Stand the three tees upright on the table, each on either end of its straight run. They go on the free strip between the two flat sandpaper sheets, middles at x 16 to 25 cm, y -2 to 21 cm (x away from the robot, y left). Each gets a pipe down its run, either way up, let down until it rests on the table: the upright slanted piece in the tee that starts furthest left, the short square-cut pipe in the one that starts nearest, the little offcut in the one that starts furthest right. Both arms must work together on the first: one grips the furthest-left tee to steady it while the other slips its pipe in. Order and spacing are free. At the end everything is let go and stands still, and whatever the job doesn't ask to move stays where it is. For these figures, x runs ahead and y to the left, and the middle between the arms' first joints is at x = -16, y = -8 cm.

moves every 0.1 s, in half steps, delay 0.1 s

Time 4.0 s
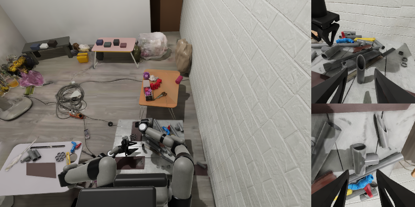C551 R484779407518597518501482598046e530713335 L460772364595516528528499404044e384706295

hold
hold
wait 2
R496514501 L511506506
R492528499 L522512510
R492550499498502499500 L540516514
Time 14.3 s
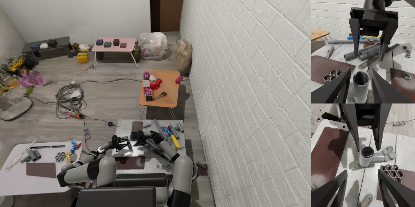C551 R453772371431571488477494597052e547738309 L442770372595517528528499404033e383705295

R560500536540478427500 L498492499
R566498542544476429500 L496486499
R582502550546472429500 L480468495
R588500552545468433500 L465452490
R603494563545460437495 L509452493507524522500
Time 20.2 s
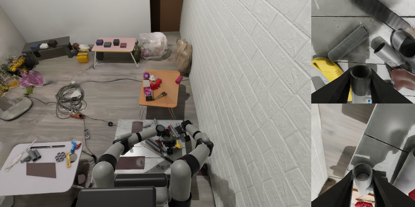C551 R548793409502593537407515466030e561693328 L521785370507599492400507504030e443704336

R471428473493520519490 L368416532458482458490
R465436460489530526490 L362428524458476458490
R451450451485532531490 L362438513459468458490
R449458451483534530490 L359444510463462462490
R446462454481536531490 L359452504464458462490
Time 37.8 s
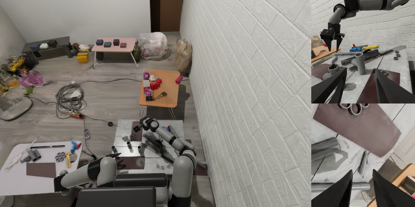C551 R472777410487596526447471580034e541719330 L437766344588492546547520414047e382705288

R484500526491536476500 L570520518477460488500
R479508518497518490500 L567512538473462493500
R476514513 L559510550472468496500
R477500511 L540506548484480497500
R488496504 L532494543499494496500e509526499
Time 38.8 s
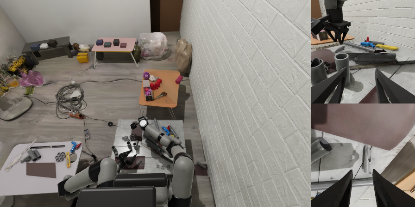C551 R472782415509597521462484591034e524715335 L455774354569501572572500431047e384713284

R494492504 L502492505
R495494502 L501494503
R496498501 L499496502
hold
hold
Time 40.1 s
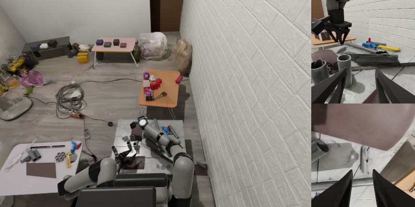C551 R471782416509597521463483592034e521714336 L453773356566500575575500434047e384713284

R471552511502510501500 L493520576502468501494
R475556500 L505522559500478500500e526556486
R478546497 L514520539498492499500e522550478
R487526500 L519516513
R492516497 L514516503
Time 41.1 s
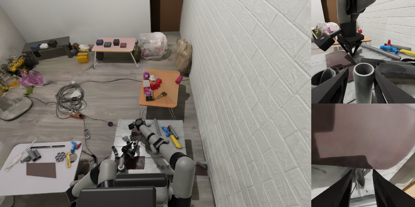C551 R466794419509597522469482593034e503710336 L454777372552499585585501448041e390726281

R503506497499500497466 L503506497500500500478
R499506496498498499481 L500502500500500500489e503512484
R498504495e503508497 L497502501501500503490e503510484
R501504498 L499506497499500502490
L501504496
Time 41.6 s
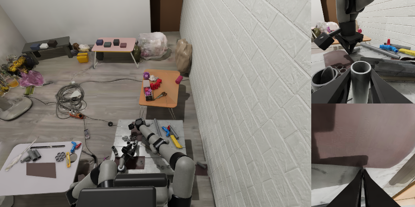C551 R465794419509597522468482593003e503710336 L454777371552500585585501448030e390727279

hold
R505502498
R505502498
hold
hold
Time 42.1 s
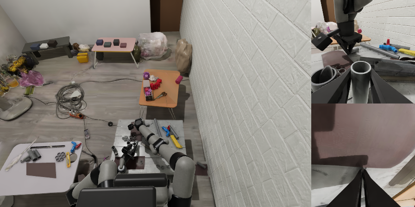C551 R465794418509597522467482593003e503710336 L454777371552499585585501448030e390727278

hold
hold
hold
R500498500
R497494497
R498480495
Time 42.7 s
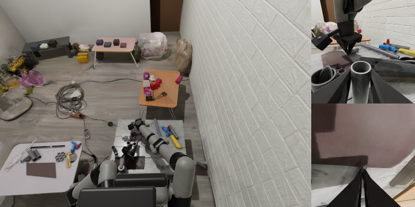C551 R465794418509597521467483593003e504711336 L454777371552499585585501448030e390727278

R499464496499498502497
R506452496500492511497
R508446494500486519497
R514452479496478530497
R513454469492474542497
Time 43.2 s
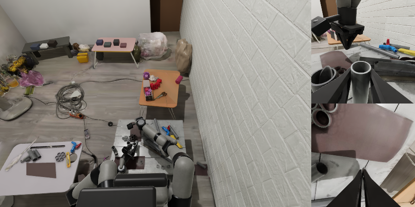C551 R462785414495598518462482591003e520715335 L454777371552499585585501448030e390727278

R504448446484474558497
R497448429476476570497
R490444414472486573497
R480442404466496573497e547576425
R465434393459506570497e527582416
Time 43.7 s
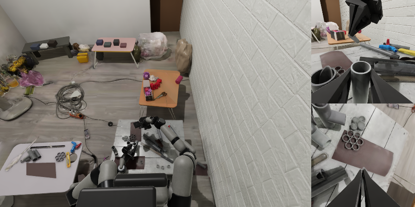C551 R461768399440580496459473587003e543725325 L454777371552499585585501448030e390727278

R460430389451516568497
R452424388446524557497
R460430401442532545497
R469468430458524530497
R479506457473514518497
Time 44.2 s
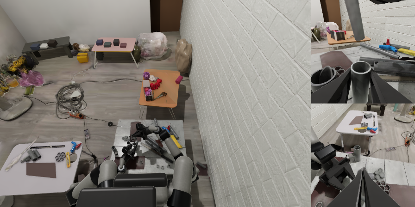C551 R451749372407534485484500599003e547742305 L454777371552499585585501448030e390727278

R490524486485510507497
R493514495497504503497
R496502505
R497498508
R498500506
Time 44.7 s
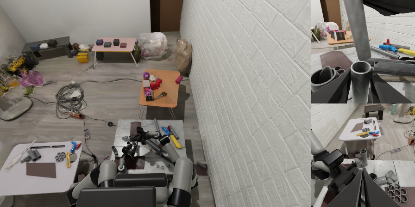C551 R450753367405528486488510599003e546746298 L454777371552499585585501448030e390727278

R498500506
R498498506
R498500506
hold
hold
hold
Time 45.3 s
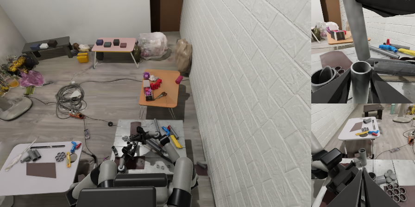C551 R450753368405528487489509599003e545746298 L454777371552499585585501448030e390727278

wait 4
R506510502501502509497
R511518504502502518497
R512528502498502512497
R505528493494500504497
R500514494499498504497
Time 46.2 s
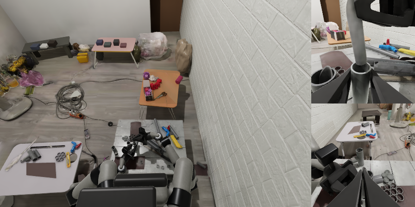C551 R451757369403522489490506599003e544748295 L454777371552499585585501448030e391727278

R501514496502498505497
R504522495504500508497
R506528494504500512497
R509538493504500512497
R509542493504500512497
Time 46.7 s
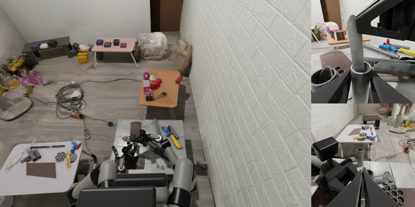C551 R451761369402516489489500599003e543749293 L454777371552499585585501448030e391727278

R506540494503500510497
R508538496
R505526498
R503518497
R503510497
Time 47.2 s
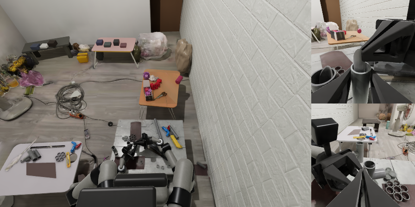C551 R452769368401511490489497599003e540751291 L454777371552499585585501448030e391727278

R503508497
R503506497
R504504499
R504504499
R503504499
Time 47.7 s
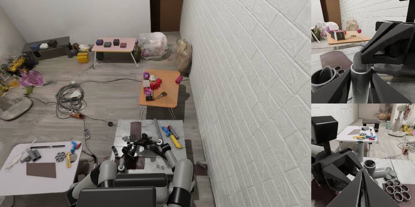C551 R452770368401511490489497599003e540751291 L454777371552499585585501448030e391727278

R501504496
hold
hold
hold
hold
R502498501499500502515
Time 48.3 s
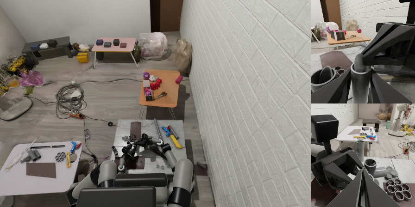C551 R453770368401511490489498599003e540751291 L454777371552499585585501448030e391727278

R502496501500500500515
R502490501500500500512 L500496500500500500514
R504484499 L500494500500500500511e502508482
R518460502 L498486495501500498508e498506476
R532444505 L498468493506500496500
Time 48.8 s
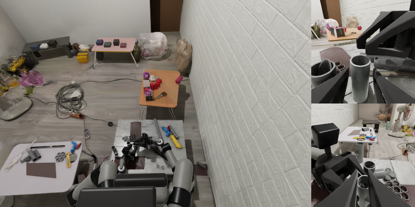C551 R453767368401510490489497599016e540751291 L454780370552503585585501448040e390727276

R546446533 L486452474505502498500
R544452556 L468436457
R533464556 L446428466503504497500e446414496
R520474541 L433432479499508497500e448400509
R505488515 L441446500505502498500
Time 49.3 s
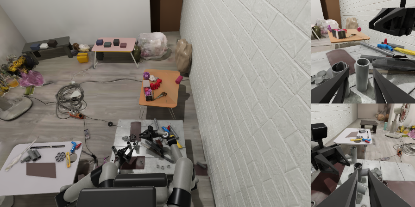C551 R463756377401512490490496599016e545748296 L446771362553504584584499446040e383717273

R501496504 L456462510511496498500
L483472513510494495500
L490482509505496498500
L499480508506498496500
L499478508506498496500
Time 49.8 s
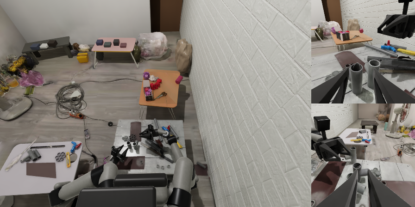C551 R463756378401511490489497599016e545747297 L439767362553503585585501447040e379709275

L499478508506498496500
L500480506506500496500
L500482506505500498500
L501488504
L503492503
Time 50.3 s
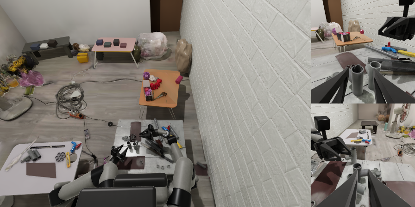C551 R463756378401511489489497599016e545747297 L438766362552501585585501448040e379709275

L501494503
L499496502
L499496502
hold
hold
hold
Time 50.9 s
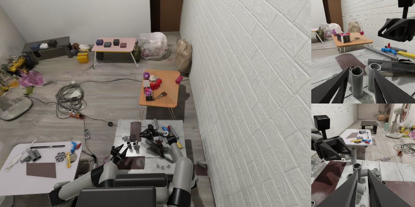C551 R463756378401511489489497599016e545747297 L439766362553501585585501447040e379709275

hold
hold
hold
hold
hold
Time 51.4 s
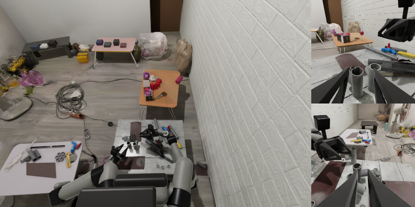C551 R463756378401511489489497599016e545747297 L439765362553500585585501447040e379709275

hold
hold
hold
hold
hold
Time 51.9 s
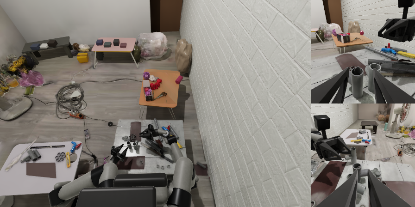C551 R463756378401511489489497599016e545747297 L439765362553500585585501447040e379709275

done
